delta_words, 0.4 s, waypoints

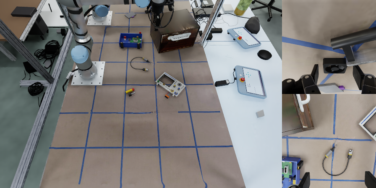R 97 663 905, -3 100 -2, 5 -2 -100, 88. L 82 983 1632, -58 79 -21, 33 0 -94, 60. Camera 1006, 0 87 49, 100 0 0

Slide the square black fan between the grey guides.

L left 5 down 6 near 1 tipaway 0 close 1
